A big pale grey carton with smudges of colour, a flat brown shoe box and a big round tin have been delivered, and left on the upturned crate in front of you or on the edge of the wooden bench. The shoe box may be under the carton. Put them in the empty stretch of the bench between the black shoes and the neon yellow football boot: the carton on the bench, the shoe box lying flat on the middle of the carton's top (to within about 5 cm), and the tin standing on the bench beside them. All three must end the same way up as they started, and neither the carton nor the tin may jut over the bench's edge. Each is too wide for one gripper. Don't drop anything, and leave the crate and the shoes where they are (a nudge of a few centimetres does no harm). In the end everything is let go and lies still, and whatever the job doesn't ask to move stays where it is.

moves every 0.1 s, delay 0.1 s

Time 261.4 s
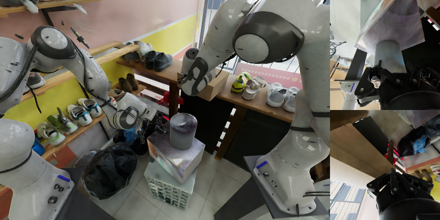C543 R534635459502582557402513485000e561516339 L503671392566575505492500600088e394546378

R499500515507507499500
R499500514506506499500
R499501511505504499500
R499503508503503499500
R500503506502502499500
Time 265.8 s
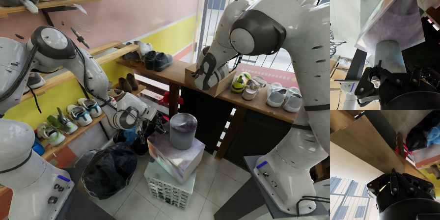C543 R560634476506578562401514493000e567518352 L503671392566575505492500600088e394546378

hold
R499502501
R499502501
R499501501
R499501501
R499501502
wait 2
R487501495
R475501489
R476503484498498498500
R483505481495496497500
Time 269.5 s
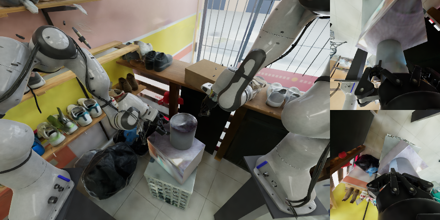C543 R552661406470595510495509400000e612507367 L505672390565576505491501600088e396546377

R500512481499492504500 L499495501500497506500
R499510483500492504500 L497495502500497506500
R499509483500493504500 L495497502500497506500
R500509484500493504500 L495498502500497506500
R501509485499494503500 L496498501500497506500
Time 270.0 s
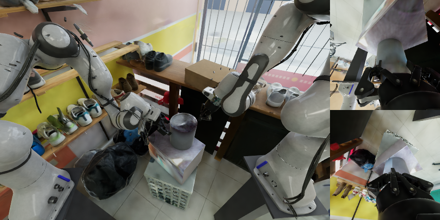C543 R551664401464593507506510401000e615511371 L506671389563578506490501599088e401542374

R502509486499495503500 L497497500500497505500
R502509486499495503500 L497497500500497505500
R501508487500495503500 L497497501500497505500
R502507490499497502500 L496497502500497505500
R503506492 L495497502500498504500
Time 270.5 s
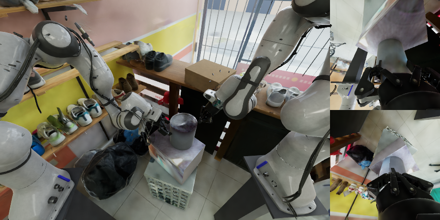C543 R550666397460592505513511401000e617513374 L506671389561579506489501599088e403541373

R504505494 L495497502500498504500
R504505495 L495497502500498504500
R504504496 L496497501500498504500
R504504496 L498497500
R503503498 L498498498
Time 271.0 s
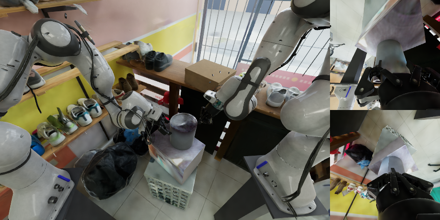C543 R550666396459591504513510401000e617514375 L506671390559581507487500599088e405539371

R503502499 L498500498
L497502498
L497503499
L498502499
hold
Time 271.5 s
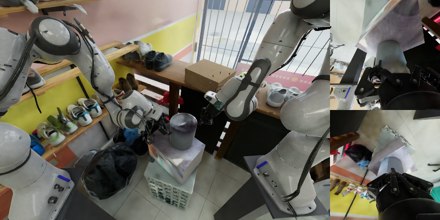C543 R551667396459591504513510401000e618515376 L505670389557582508487500599088e407536370

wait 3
R495500500 L505501501500500498500
R491501499501499499500 L509501502
R491501499 L509501502
R489501499 L512501503
R489501500 L515502503
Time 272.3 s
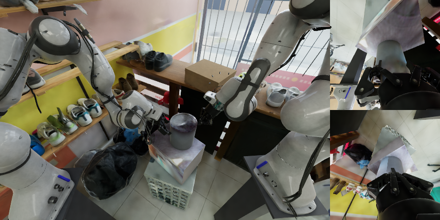C543 R550667395459591504515510402000e617515376 L505670389557582508487500599088e407536370

R488501502 L517503503
R488501503 L518504503
R487501503 L519504502
R488501503 L518505502
R489501503 L515505502
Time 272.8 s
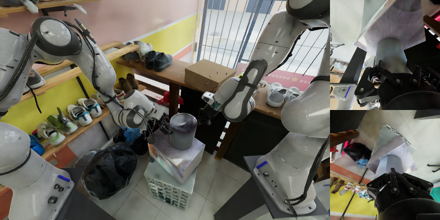C543 R547667394459591503516511402000e614515376 L508669390558581508487500599088e408537370

R490500503 L512505502
R489500503 L510505502
R489499503 L510505502
R489499503 L510505501
R489499503 L510504501
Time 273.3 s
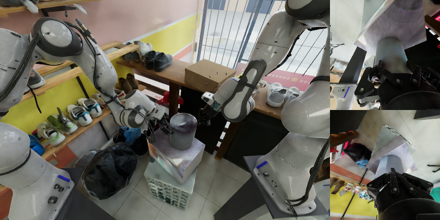C543 R548667394460592504515511402000e613515376 L509670390558581508487500599088e408537370

R489499503 L510503501
R489498502 L510502501
R490498502 L510501501
R490498502 L510501501
R490498502 L510500501
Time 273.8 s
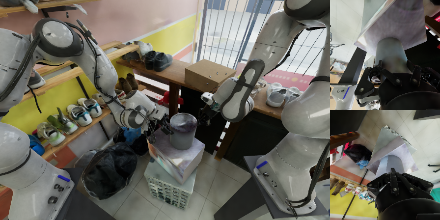C543 R547668394461592504514510402000e612515375 L509671390557582507487500599088e409538370

R490497502 L510500501
R490497502 L510500501
R490497502 L510500501
R490497502 L510500501
R464483499502498507500 L536473507504500491500
R438469496504497513500 L562446513507499485500
R434462499504497513500 L560437515508499484500
R430454502505497514500 L559428518508499484500
R424448506504497514500 L554423522507500485500
R418445507503496514500 L549418524507501486500
R409449510501495513500 L542421527506502486500
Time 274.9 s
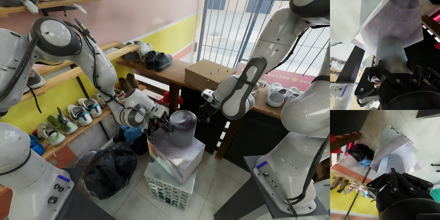C543 R547664399460591507512513402000e614513374 L509668394559580510484499599088e407537370

R402453512501495513500 L536425530506503487500
R396460513500496513500 L531433532507504487500
R392465514500496513500 L528439532507504488500
R388468507500497513500 L523443525507504488500
R385472501499497514500 L519446518507504489500
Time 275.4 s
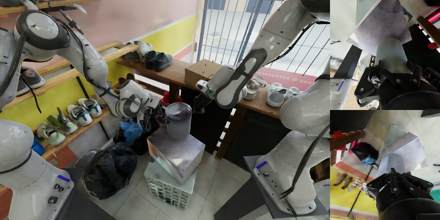C543 R539657411460591509513515402000e616511371 L501662405559580511483500598088e396534372

R384474488499498514500 L517447505507505488500
R385476478499498513500 L516447494507505488500
R391478464498498512500 L521446481507505488500
R398478455499498512500 L526445472508505488500
R411478447499498512500 L539442466509505487500
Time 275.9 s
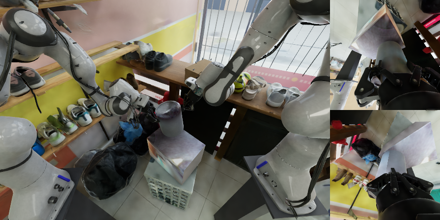C543 R524654412458591509514516402000e608512372 L486664406559581509483501599088e385533373

R423477443500499512500 L550440463510504487500
R438476442500499512500 L566438464510504486500
R450475443501499512500 L578437466510504486500
R464476451501498512500 L592436475510503485500
R474477459501498512500 L604435483510502485500
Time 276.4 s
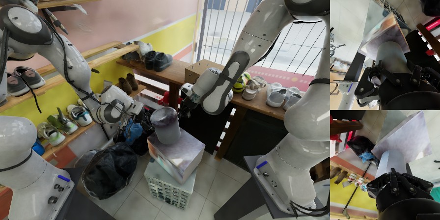C543 R519655398458590508515515402000e601510368 L482665393559581508484502599088e384531372

R481478473500498512500 L612434497510502486500
R485479484500497512500 L616434508509501486500
R480478500500497512500 L613434523509501486500
R473477510500496513500 L608435533508501486500
R459476519501495513500 L595437540507501486500
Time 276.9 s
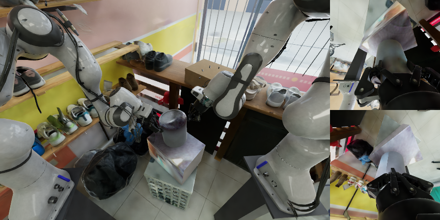C543 R533657395458591507512514402000e607508367 L495663390559580509485500599088e395531371

R448476525501495513500 L584440544506501487500
R432477527502494513500 L569444544506500487500
R500500500500500500500 L500500500500500500500
R500500500500500500500 L500500500500500500500
R506502487 L507497489
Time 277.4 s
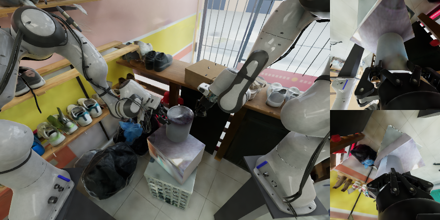C543 R543658404461592509510513401000e614509369 L505659400561579510486499599088e398532370

R509501490 L513492488
R508501491 L512491487
R505500491 L509493487
R504499492 L507493487
R503499492 L507494487
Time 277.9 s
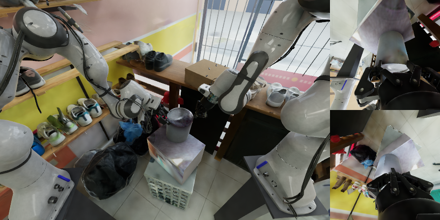C543 R544659402462592509510513401000e613509369 L505660400560579510485499599088e399532370

R503499492 L507494487
R503499493 L507494488
R502499495 L506494488
R501499497 L504495488
L503495489
L503496489
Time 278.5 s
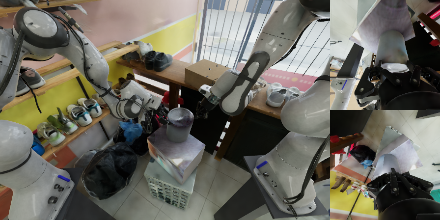C543 R544659400462592508510513401000e613508368 L506659400561579510485499599088e399532370

L503496489
L503496489
R501499502 L494496488
R502499502 L485496486
R502506506499499501500 L484504488
R503512509 L484511489499503501500
R503516512498498501500 L486516491499503501500
R504516512 L489515491499503501500
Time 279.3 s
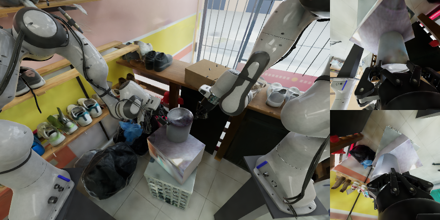C543 R544659400462592508510513401000e613509369 L504660400560579511485498599088e399533370

R505518514498497501500 L492517490499504501500
R507519514498497500500 L494518489498504501500
R508519514499496500500 L494520488498504501500
R509519513499496500500 L495522486498504501500
R509519513498496500500 L495524486498505501500
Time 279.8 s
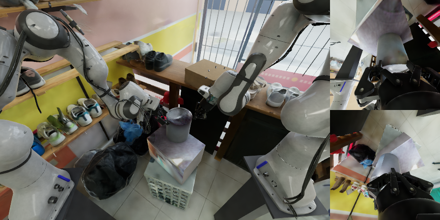C543 R543662402460592507510512401000e614512372 L503662402560579511484498599088e398534371

R509518512498496500500 L495526486498505502500
R509518512498496500500 L496527486498505502500
R510515511499496499500 L497522489498505501500
R510513509499497499500 L498514492499504501500
R510512508499497499500 L498509493500504501500
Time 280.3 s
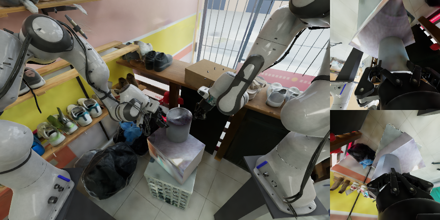C543 R543664404459591506511511401000e615515375 L502667400559580509485500599088e399537373

R510511507499497499500 L498507493501504500500
R510510507499497498500 L498506493501504500500
R511510507499497498500 L498506493501504500500
R509509507 L499505493500504500500
R506506505 L499504494
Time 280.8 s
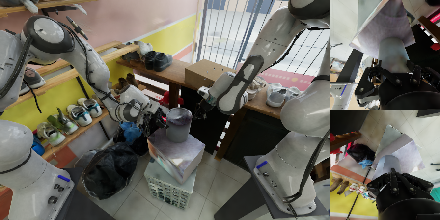C543 R544666405460592504513510401000e616516376 L502668400559580509486499599088e399538373

R503504502 L500503494
L500503494
R499499498 L500503494
R499498499 L500502495
R499498499 L500501496
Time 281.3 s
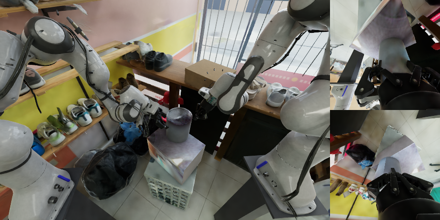C543 R546668406460592503514509401000e618517378 L501669399559580508488499599088e398538373

R499498499 L500499497
R499498499 L500498499
R499498499 L501496500
R499498499 L501496500
R499498499 L501496501
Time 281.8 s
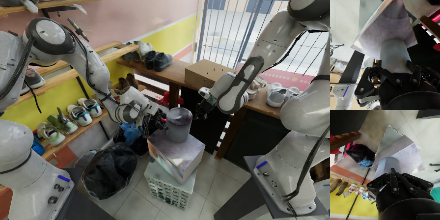C543 R545668406460592503514509401000e618517378 L501670398559580507488500599088e398539374

R500498499 L501496501
L501496501
L501496501
L501496501
L501496501
L500497501
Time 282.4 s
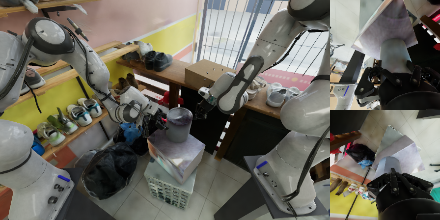C543 R545667406460592504514510402000e618517378 L502670398559580506489500599088e398539374

L499498502
L498499502
L498499502
L498499502
L498499501
